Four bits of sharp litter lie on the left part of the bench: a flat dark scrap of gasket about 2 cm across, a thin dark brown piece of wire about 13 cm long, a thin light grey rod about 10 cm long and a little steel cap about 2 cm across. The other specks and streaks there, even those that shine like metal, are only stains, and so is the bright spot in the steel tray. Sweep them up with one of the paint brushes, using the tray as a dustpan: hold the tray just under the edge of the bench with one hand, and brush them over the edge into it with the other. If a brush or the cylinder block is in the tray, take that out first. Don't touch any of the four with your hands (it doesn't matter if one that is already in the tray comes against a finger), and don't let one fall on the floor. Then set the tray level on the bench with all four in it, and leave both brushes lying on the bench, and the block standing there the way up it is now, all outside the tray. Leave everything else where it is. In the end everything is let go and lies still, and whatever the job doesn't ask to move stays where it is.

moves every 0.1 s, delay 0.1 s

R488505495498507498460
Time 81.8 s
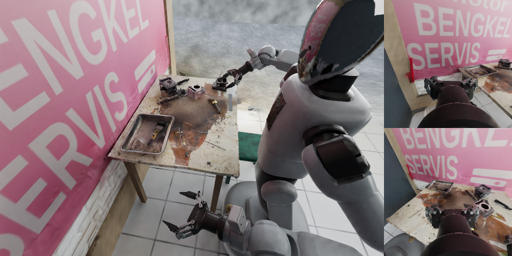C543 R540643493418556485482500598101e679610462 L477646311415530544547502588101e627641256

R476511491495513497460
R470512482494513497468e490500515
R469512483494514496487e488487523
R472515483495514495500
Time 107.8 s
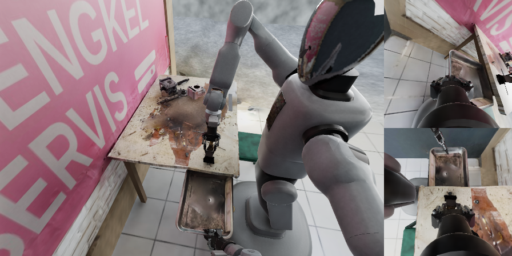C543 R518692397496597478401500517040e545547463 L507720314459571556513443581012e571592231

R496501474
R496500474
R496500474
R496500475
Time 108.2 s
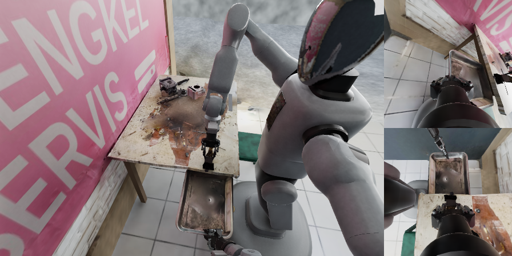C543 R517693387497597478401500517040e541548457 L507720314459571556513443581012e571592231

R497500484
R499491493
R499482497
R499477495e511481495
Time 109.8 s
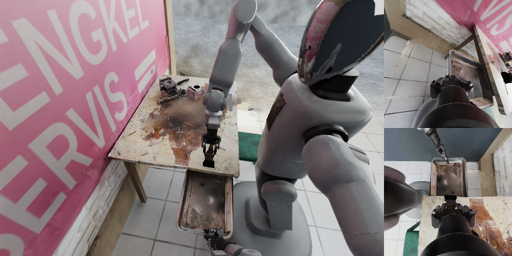C543 R518684390496597478401500516040e547541458 L507720314459571556513443581012e571592231

R509500532e519491513
R510501532e519491512
R510501534
R510500533
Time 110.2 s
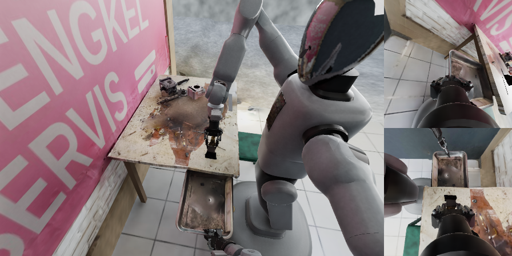C543 R522684404496597478401500516040e555538465 L507720314459571556513443581012e571592231

R509500532
R509500532
R509500533
R509500533e525503522
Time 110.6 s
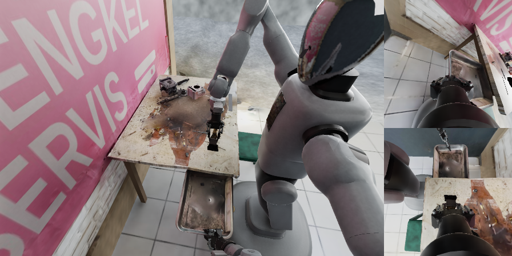C543 R525684417497597478401500516040e564538472 L508720314459571556513443581012e571592231

R509501533e526504522
R509501531
R509500531
R508500533
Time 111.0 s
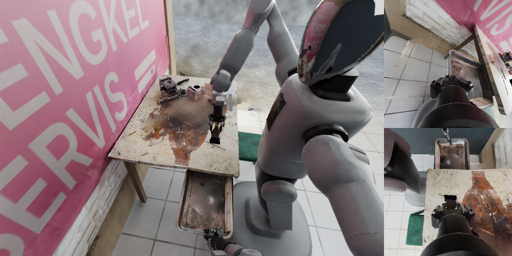C543 R530684432497597477401500515040e573539479 L508720314459571556513443581012e571592231

R504508523
R501517512e498514511
R501521503e490517510
R500521498
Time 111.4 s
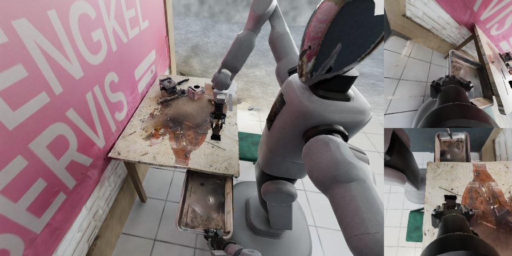C543 R531690436497597478401500516040e575541482 L508720314459571556513443581012e571592231

R497512487
R496504478
R496500473
R497500473
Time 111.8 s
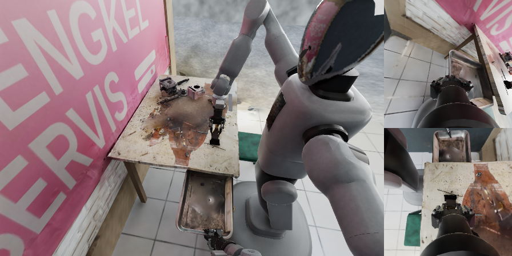C543 R529693429496597478401500517040e568545482 L508720314459571556513443581012e571592231

R497501473
R497501472e485509497
R497500472e484509496
R496500472
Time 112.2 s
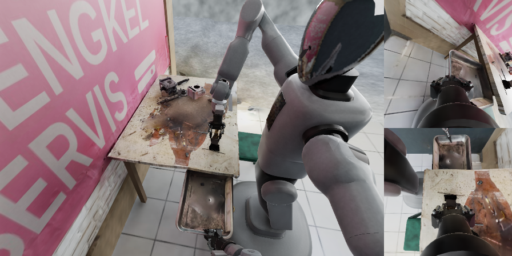C543 R528693418496597478401500517040e562547479 L508720314459571556513443581012e571592231

R496500473
R496501473
R496501472
R496500473
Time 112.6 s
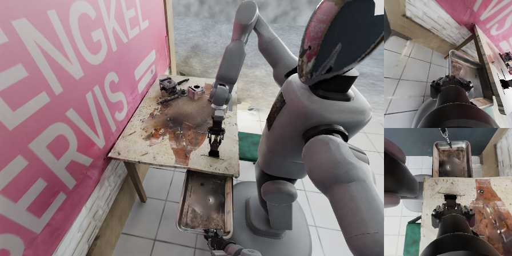C543 R526693407497597478401500517040e554548474 L508720314459571556513443581012e571592231

R495500473e480497477
R495500473e479495474
R495500474
R494501474
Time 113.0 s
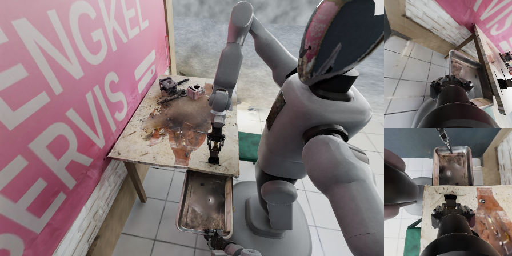C543 R525693397497597478401501516040e547548466 L508720314459571556513443581012e571592231

R494501474
R494500474e484497474
R495500474e485497473
R494500476
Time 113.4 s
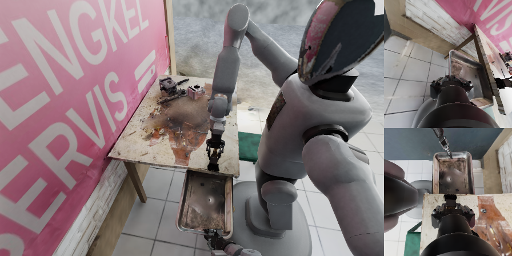C543 R523693386497597478401501516040e541549458 L508720314459571556513443581012e571592231

R496500484
R497491493
R498482497
R498477496
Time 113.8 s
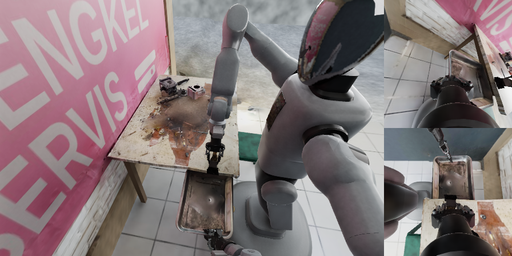C543 R522690382497597478401500516040e540547454 L508720314459571556513443581012e571592231

R499477497
R499486499e508486495
R499495499e503492494
hold
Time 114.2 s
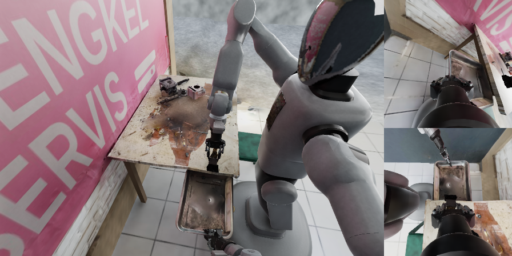C543 R521684381496597477401500516040e543542454 L508720314459571556513443581012e571592231

hold
hold
R492501511 L486500502
R483501521 L473500504
R475500527 L462498504
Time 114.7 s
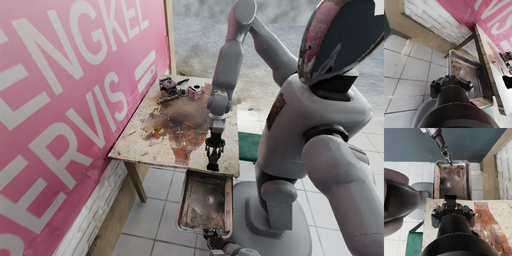C543 R519684385497597478401501515040e544542455 L503720316460572557512443581012e570594232

R475499526 L463499502
R475500526 L464499503
R475500526 L464499503
R475500527e504499505 L464499503
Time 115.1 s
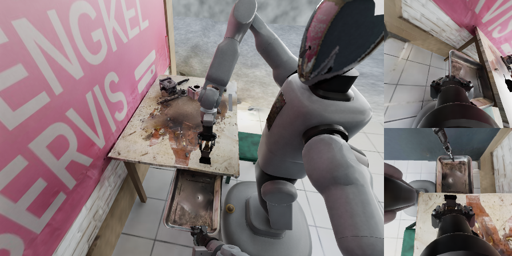C543 R510684395497597478401501515040e547542459 L490720318460572557513443581012e567601233

R475500527 L464499502
R475500527 L476498500
R475499526 L489498498
R476500527 L498500497
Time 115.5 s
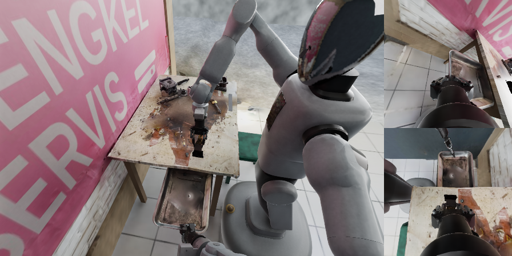C543 R501684405497597477401501516040e548542461 L481720319459571557513443581012e564605234

R476501527 L498500498
R477501527 L498500498
R476501526
R483509518e495514509
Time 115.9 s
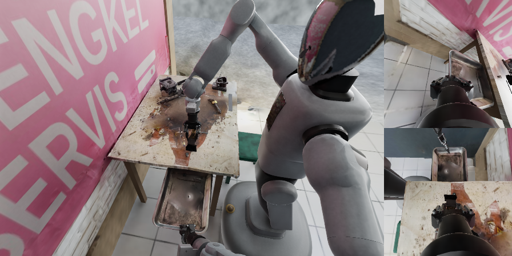C543 R493684416497597477401501516040e547545463 L481720319459572557513443581012e564605234

R489517510e492518507
R497521501
R497521498
R497512487
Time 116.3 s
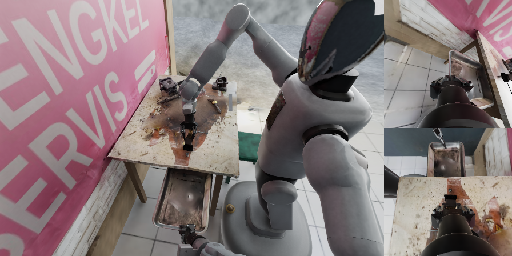C543 R490692418497597478401501517040e544550464 L481720318459572556513443581012e564605234

R495504479
R494499474
R495500475
R494500475
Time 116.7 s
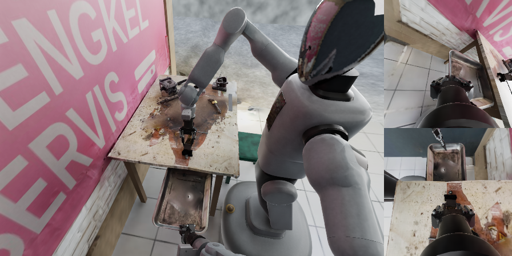C543 R489693409497597478401501516040e540552461 L481720318459572556513443581012e564605234

R494500475e492509496
R494500475e492511497
R494500474
R494500474
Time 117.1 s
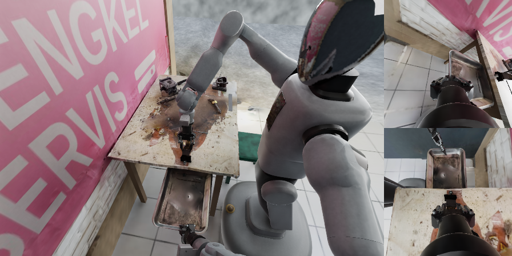C543 R487693398497597478401501516040e536555457 L481720318459572556513443581012e564605234

R495500475
R495500475
R494500476
R495500485
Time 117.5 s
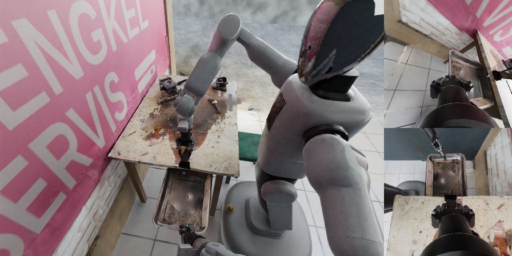C543 R486693389497597478401501516040e534556453 L481720318459572556513443581012e564605234

R497493494e501501502
R498487499e504496505
R499485497
R499491498
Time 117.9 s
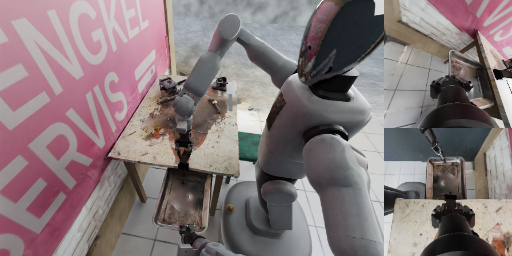C543 R485689388497597478401500516040e534555452 L481720318459572556513443581012e564605234

R499493498
R500493499
R499492499
R500493499
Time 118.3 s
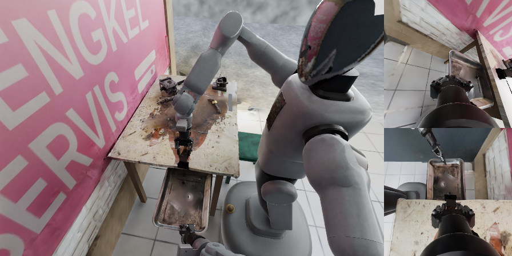C543 R485687388497597478401500516040e535554452 L481720318459572556513443581012e564605234

R500493498
R500493498
R499493499
R499496499
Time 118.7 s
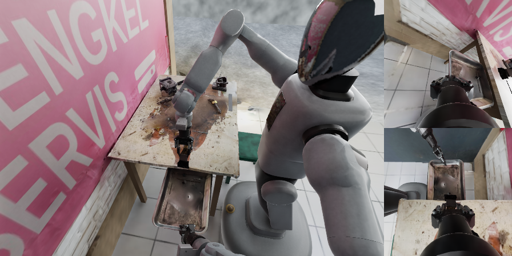C543 R485684387497597478401500516040e535552452 L481720318459572556513443581012e564605234

R499498499
hold
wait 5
R504500513
R509500526
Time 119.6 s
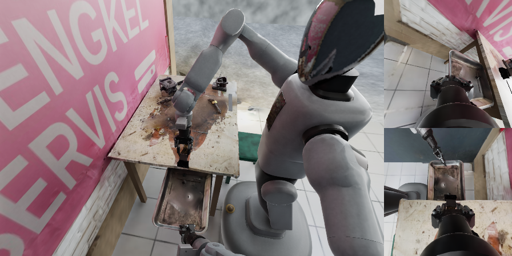C543 R485684388496597477401500516040e537551454 L481720318459572556513443581012e564605234

R512501535
R513502533
R513501532
R513501532500501499490
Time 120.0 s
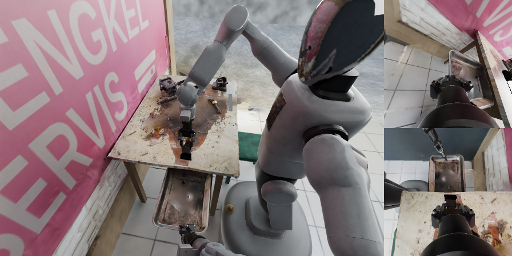C543 R489684402496597477401500516040e543550462 L481720318459572556513443581012e564605234

R512501533
R512502533
R512501533
R513501532
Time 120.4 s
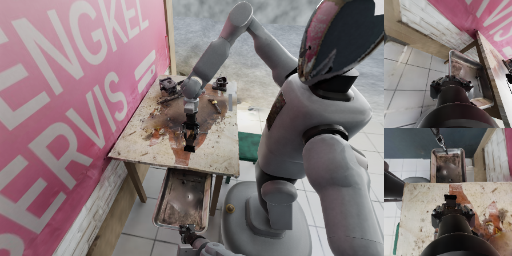C543 R494684415497597477401501517040e550548470 L481720318459572556513443581012e564605234

R512501532
R512501532
R512501533
R512501533500501500490
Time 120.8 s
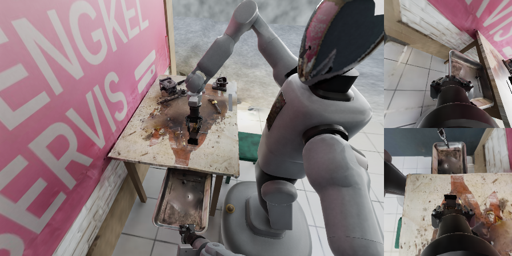C543 R498684428497597477401500517040e557548476 L481720318459572556513443581012e564605234

R512501532
R512501532
R512501532e522504518
R512501533e523506518
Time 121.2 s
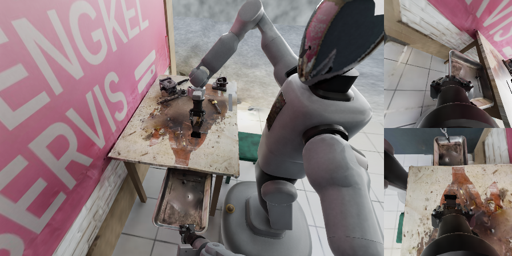C543 R503684441497597477402501517040e566548482 L481720318459572556513443581012e564605234

R511500532
R510500533501501500490
R510501533
R510501533
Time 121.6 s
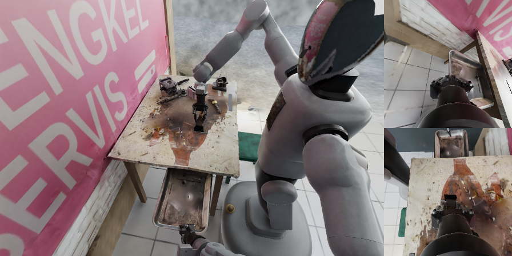C543 R508684454496597478402501518040e573550488 L481720318459572556513443581012e564605234

R507509523e512510511
R504517513e503513509
R503521502
R500521499
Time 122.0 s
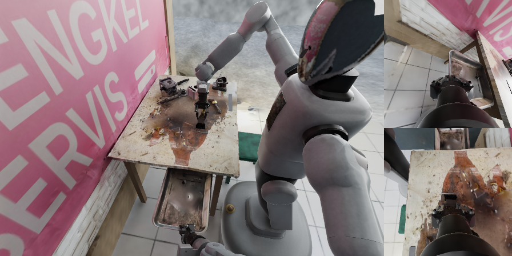C543 R510691460496597478402501519040e575553490 L481720318459572556513443581012e564605234

R498513488
R496505478
R495500472
R496501473
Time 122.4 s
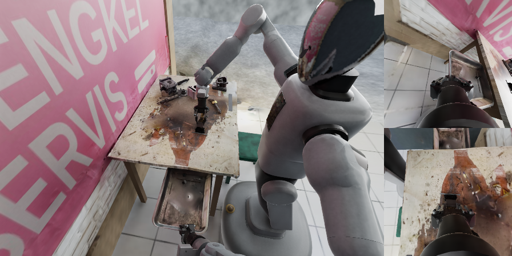C543 R508693454496597478402500519040e571555489 L481720318459572556513443581012e564605234

R497501473
R496501473e490504497
R497501473e490504497
R496501472
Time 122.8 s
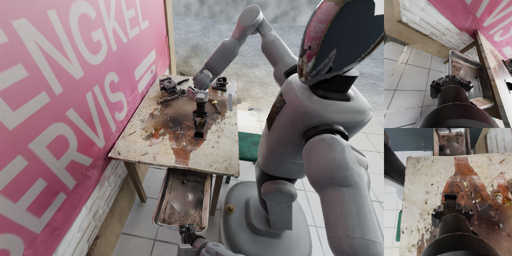C543 R506693443496598478402500519040e566555487 L481720318459572556513443581012e564605234

R496501472
R496501473
R497501474
R497501473
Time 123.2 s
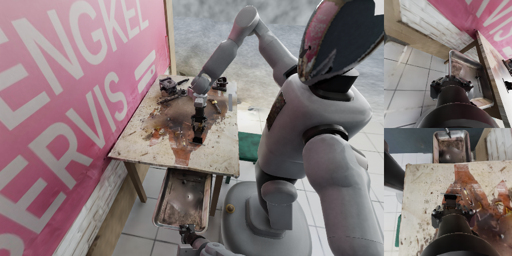C543 R504693433496597478402500519040e561556484 L481720318459572556513443581012e564605234

R497502473
R496502473
R496501474
R496501473
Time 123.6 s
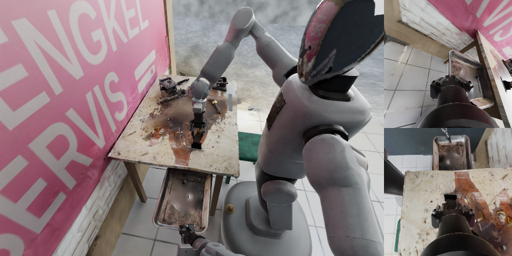C543 R502693422496597478402501519040e555556480 L481720318459572556513443581012e564605234

R496501473
R497501473
R496501474
R496501474
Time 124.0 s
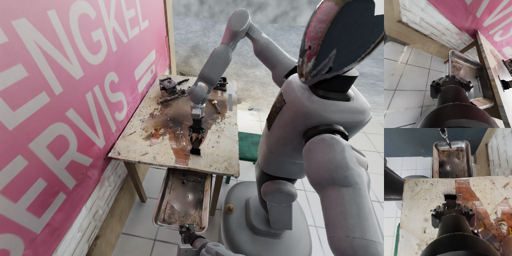C543 R501693411497597478402501519040e548557474 L481720318459572556513443581012e564605234

R495501474e483495478
R495501474e483492475
R494501476
R494501476
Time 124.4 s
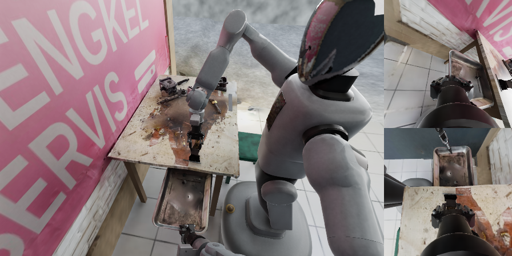C543 R498693399497597478402501519040e541556465 L481720318459572556513443581012e564605234

R494501474
R495501474e487495475
R494500474e487494473
R494500478
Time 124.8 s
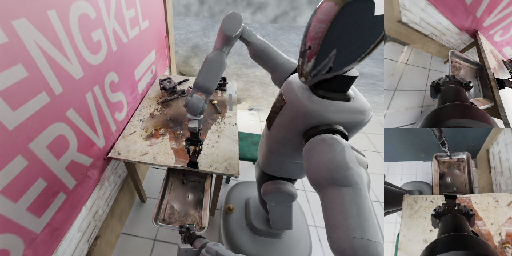C543 R497693390497597478402501518040e537556459 L481720318459572556513443581012e564605234

R495501487
R498492494
R499483498
R499477496e509480494
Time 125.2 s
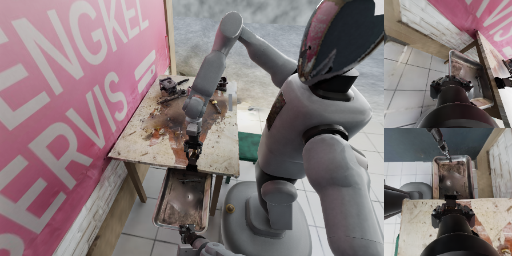C543 R495690386497598478402501518040e536553455 L481720318459572556513443581012e564605234

R500478497e509479493
R500488500
R500497501
R501501501
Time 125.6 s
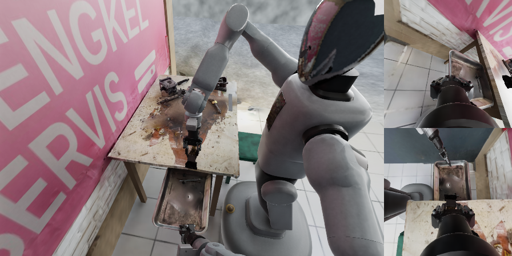C543 R495684385496597478402500518040e538548453 L481720318459572556513443581012e564605234

R501502501
hold
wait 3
R499498514497504502490 L498500486
R497495528495508504490 L495500472
